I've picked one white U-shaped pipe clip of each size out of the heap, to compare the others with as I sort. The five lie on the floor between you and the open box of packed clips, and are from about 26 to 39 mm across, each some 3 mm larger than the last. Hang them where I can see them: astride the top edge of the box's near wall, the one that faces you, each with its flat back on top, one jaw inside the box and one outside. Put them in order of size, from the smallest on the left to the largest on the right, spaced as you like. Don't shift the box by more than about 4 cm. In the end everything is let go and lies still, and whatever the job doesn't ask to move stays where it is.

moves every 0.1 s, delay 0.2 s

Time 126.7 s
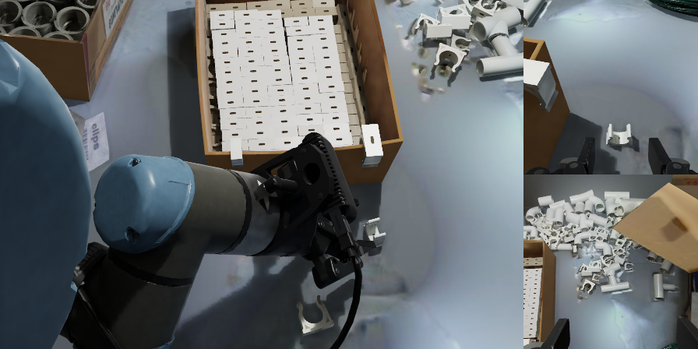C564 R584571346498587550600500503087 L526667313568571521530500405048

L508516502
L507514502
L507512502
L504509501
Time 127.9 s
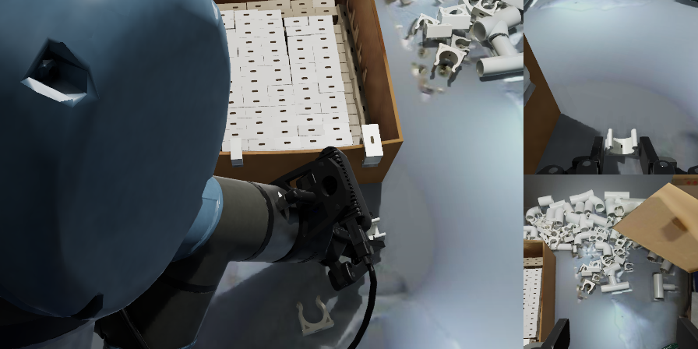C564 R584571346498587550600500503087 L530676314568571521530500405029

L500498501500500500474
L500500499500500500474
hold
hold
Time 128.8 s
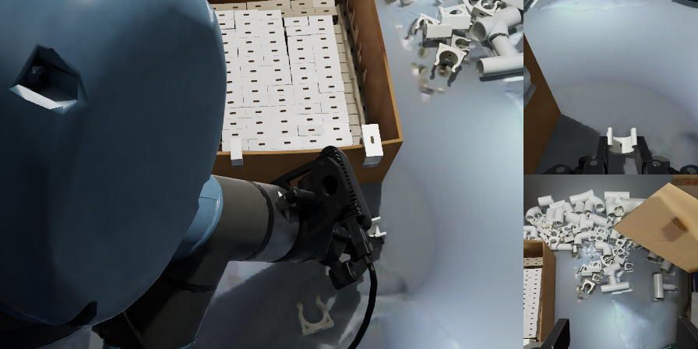C564 R584571346498587550600500503087 L531676314568571521530500405025

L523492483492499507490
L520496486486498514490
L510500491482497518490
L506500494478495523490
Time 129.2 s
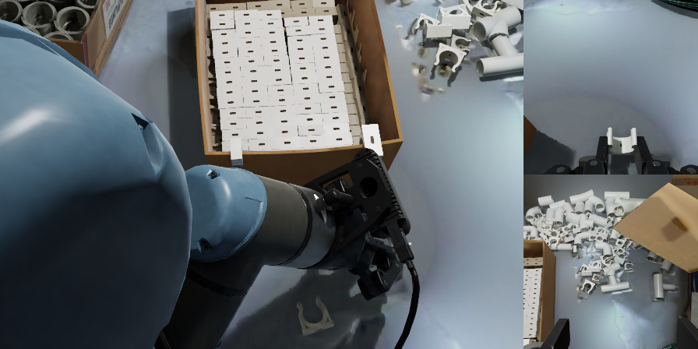C564 R584571346498587550600500503087 L537673309563576516531495405025

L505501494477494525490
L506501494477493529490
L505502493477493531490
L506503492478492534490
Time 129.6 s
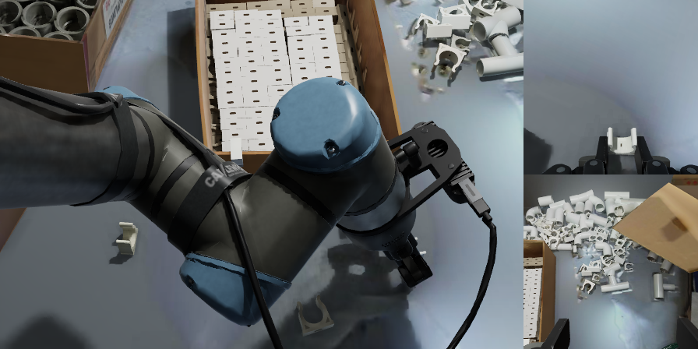C564 R584571346498587550600500503087 L540673306537593495541479411025

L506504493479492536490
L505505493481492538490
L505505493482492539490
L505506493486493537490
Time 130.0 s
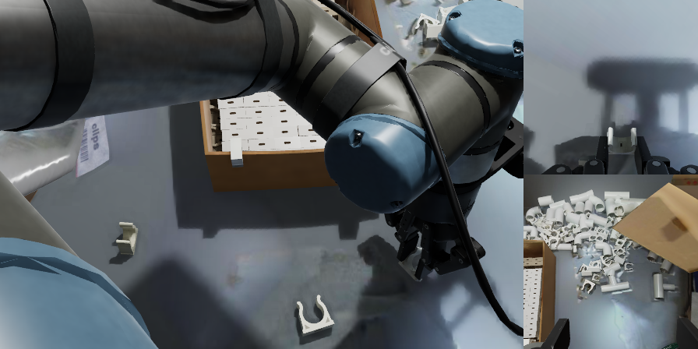C564 R584571346498587550600500503087 L542674304497595469559477423025

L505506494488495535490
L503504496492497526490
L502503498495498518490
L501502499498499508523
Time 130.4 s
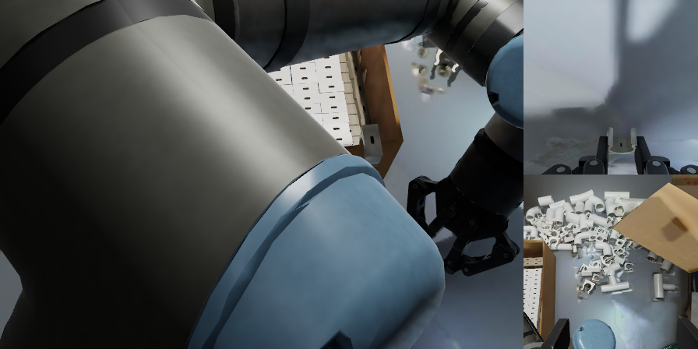C564 R584571346498587550600500503087 L543676301460577451572494431025

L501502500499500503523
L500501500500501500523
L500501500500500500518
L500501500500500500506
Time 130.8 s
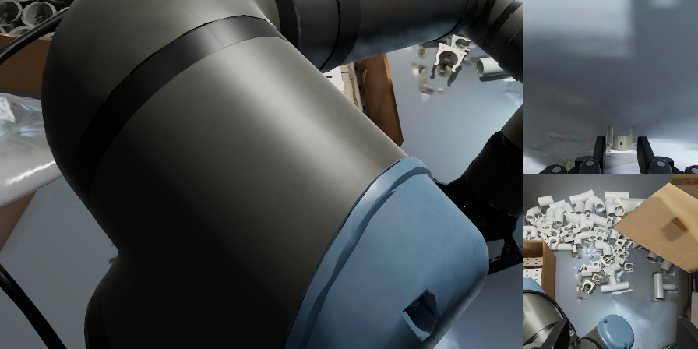C564 R584571346498587550600500503087 L544676301452570448573500432036

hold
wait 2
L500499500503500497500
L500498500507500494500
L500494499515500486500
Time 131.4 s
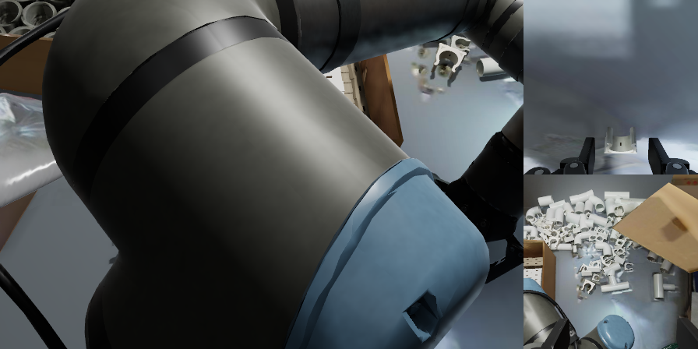C564 R584571346498587550600500503087 L544676301452571448573500432048

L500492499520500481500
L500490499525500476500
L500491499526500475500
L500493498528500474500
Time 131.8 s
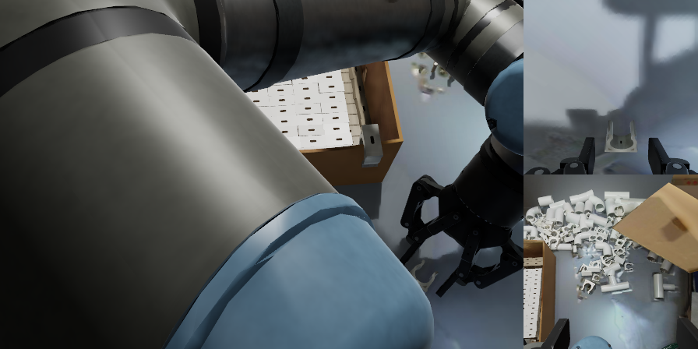C564 R584571346498587550600500503087 L544675301466587464573500432048

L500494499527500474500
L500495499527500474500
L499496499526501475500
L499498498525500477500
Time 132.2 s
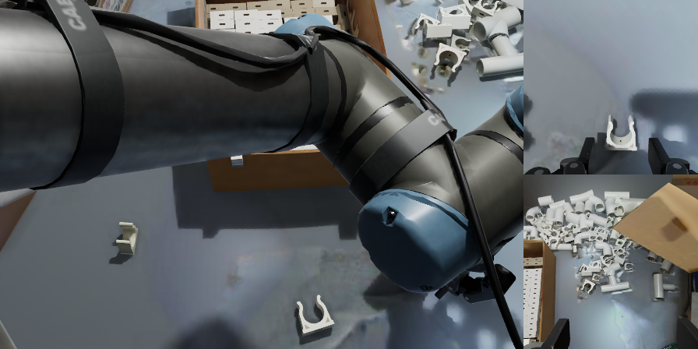C564 R584571346498587550600500503087 L543673301497600497573500432048

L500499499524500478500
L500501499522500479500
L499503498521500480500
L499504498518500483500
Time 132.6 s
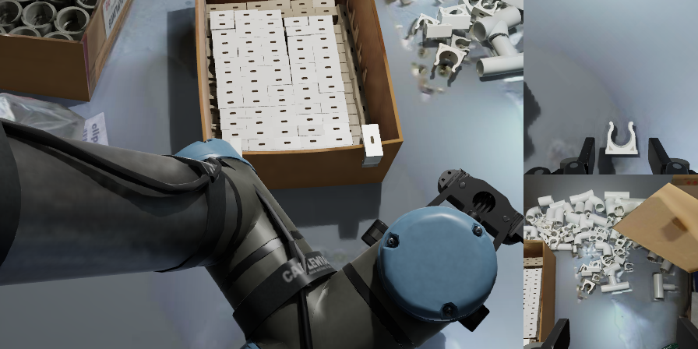C564 R584571346498587550600500503087 L543673300526592529573500432048

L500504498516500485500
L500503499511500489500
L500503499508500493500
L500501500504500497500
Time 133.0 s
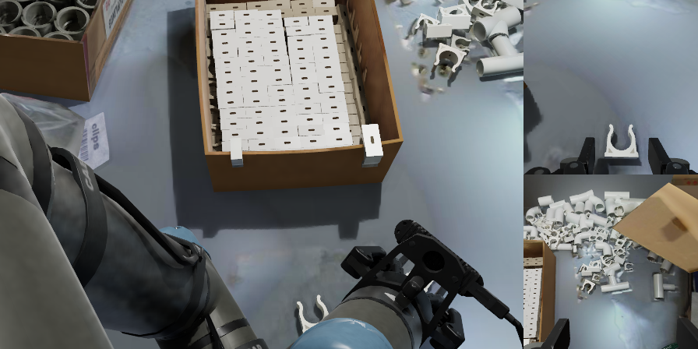C564 R584571346498587550600500503087 L543674300544575548573500432048

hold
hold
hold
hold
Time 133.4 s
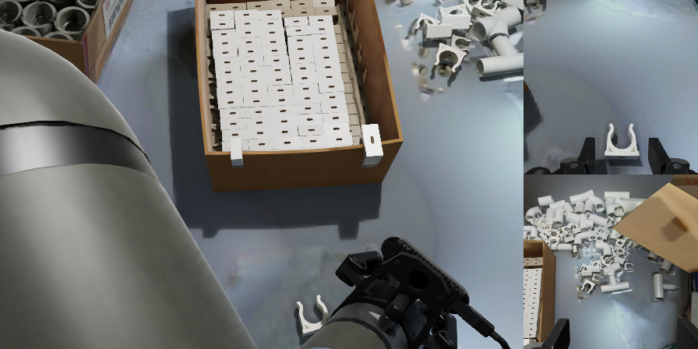C564 R584571346498587550600500503087 L543675300548571552574501432048

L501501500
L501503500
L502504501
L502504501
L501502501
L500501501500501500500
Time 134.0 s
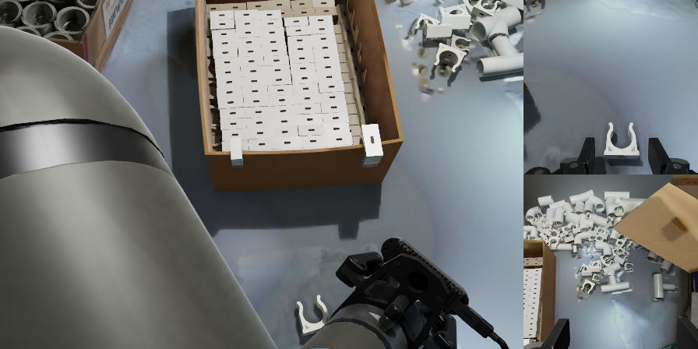C564 R584571346498587550600500503087 L543676300548571552573501432048

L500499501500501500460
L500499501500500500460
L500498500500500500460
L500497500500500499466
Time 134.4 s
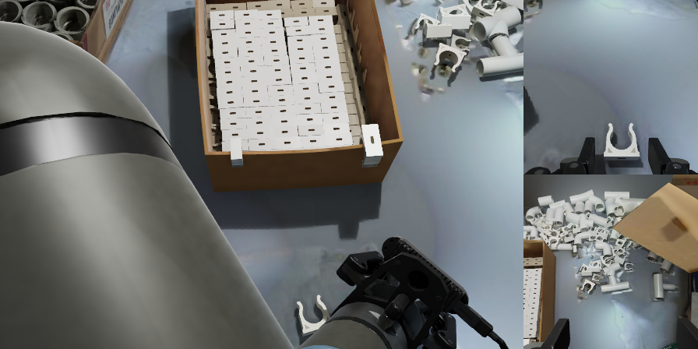C564 R584571346498587550600500503087 L543676300548571552573501431041

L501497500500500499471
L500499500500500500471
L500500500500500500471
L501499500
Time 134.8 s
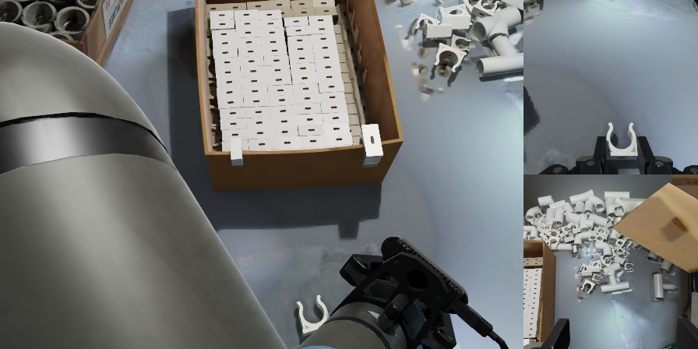C564 R584571346498587550600500503087 L543676300548571552573500432029

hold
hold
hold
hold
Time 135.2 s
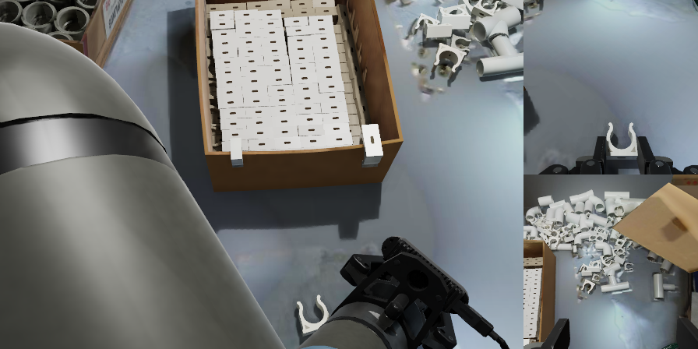C564 R584571346498587550600500503087 L543676300548571552573500432029

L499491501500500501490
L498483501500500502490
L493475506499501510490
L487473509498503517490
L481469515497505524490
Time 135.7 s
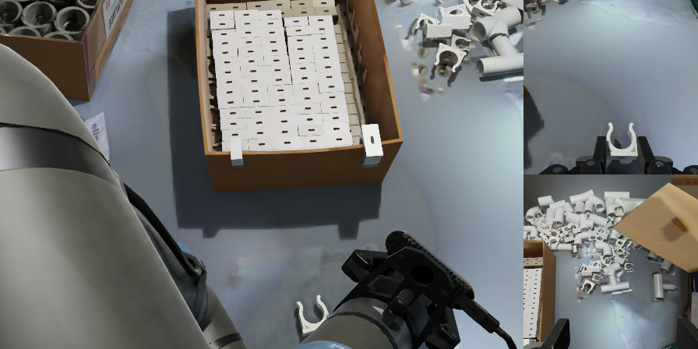C564 R584571346498587550600500503087 L543672300547572551573502431029

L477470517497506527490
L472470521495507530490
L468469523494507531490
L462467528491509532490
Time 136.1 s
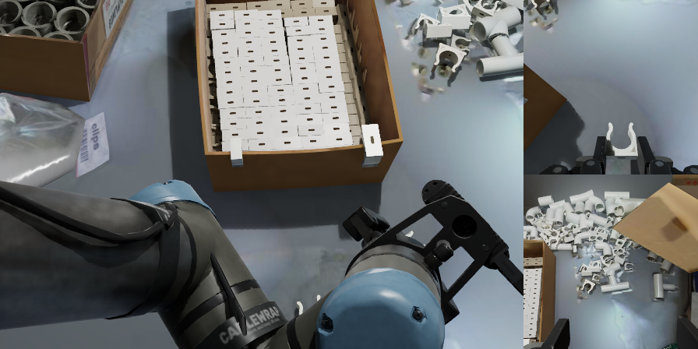C564 R584571346498587550600500503087 L536661305525585545565520426029

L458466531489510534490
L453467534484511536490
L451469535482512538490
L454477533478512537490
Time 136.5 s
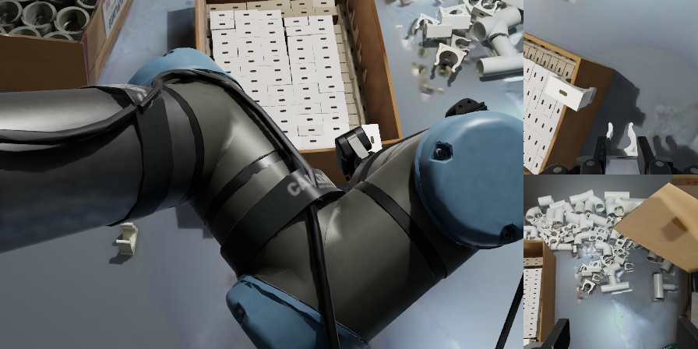C564 R584571346498587550600500503087 L521650315491594533544533416029

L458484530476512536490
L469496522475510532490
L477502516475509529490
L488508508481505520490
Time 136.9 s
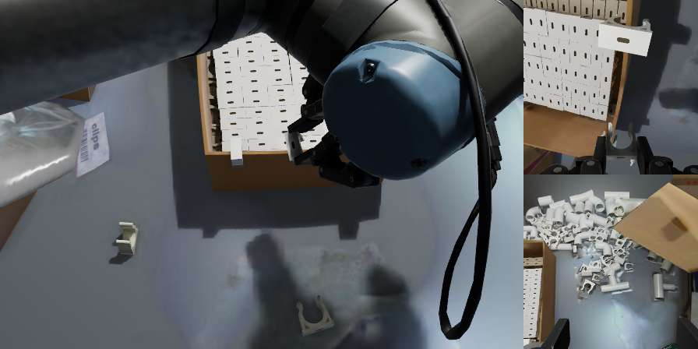C564 R584571346498587550600500503087 L505641327452587510517521404029

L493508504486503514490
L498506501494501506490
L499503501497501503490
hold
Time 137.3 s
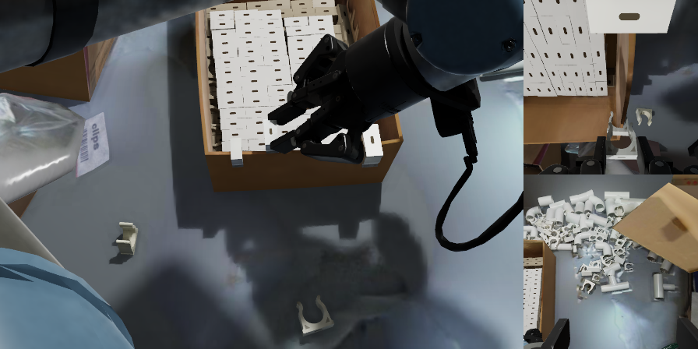C564 R584571346498587550600500503087 L500643329432573495508501400029

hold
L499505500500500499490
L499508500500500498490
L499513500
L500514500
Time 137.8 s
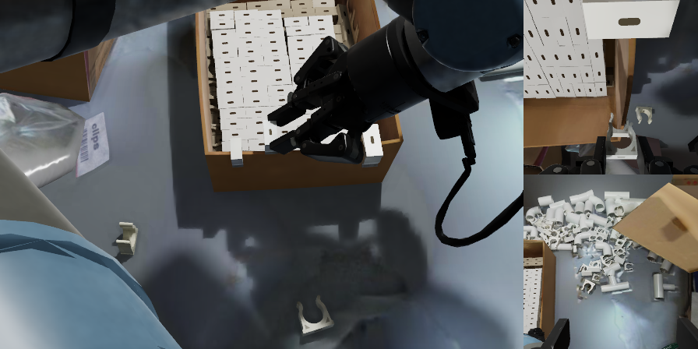C564 R584571346498587550600500503087 L500644330432573495507500400029

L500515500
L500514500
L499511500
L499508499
